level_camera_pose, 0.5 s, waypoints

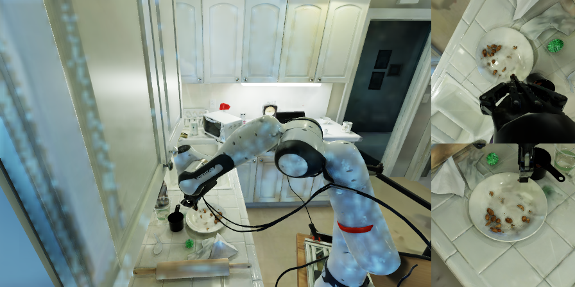R -102 699 794, 10 99 14, -66 17 -73, 6. Camera 792, 0 41 91, 100 0 0
R475675449510599514434517427006

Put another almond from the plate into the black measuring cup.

R452674439500600500433500426000
